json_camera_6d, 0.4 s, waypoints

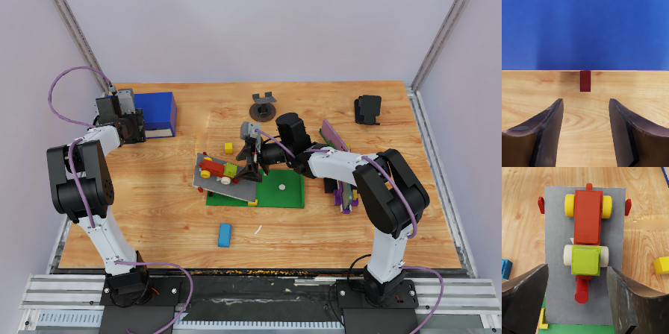R -36 0 972, -95 15 29, 3 -85 53, 56. L -369 -104 1117, -3 -24 97, 100 -6 1, 41. Camera 958, -2 -52 -85
{"right": {"position": [-0.036, 0.000, 0.972], "rotation": [-0.322, -0.512, -0.797, 0.028, -0.846, 0.532], "gripper": 0.056}, "left": {"position": [-0.369, -0.104, 1.117], "rotation": [-0.052, -0.968, -0.244, 0.998, -0.057, 0.012], "gripper": 0.041}}

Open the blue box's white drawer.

{"right": {"position": [-0.031, -0.011, 0.960], "rotation": [-0.316, -0.486, -0.815, 0.035, -0.864, 0.502], "gripper": 0.057}, "left": {"position": [-0.369, -0.104, 1.117], "rotation": [-0.052, -0.968, -0.246, 0.998, -0.057, 0.012], "gripper": 0.041}}
